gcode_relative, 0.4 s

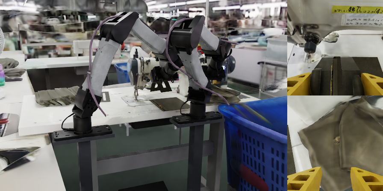R 193 -403 117, 66 -24 -72, -35 -94 -1, 33. L 260 -177 137, 88 -6 -47, -4 -100 4, 54. Camera -964 352 418, 91 -33 -27, -34 -94 0

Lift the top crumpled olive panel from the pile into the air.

T1 G91 G1 X0.0 Y0.0 Z0.0 A0.0 B0.0 C0.0 S32.0
T2 G91 G1 X11.7 Y0.1 Z-3.1 A0.0 B0.1 C0.0 S52.7
